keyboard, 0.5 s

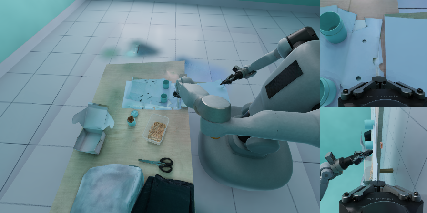R 480 848 791, -87 4 -49, 4 100 0, 2. L 141 863 672, 2 91 42, 100 0 -5, 0. Camera 877, 0 83 56, 100 0 0

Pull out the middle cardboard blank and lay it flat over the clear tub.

R> d12 r1 x2 L> a5 r7 s1
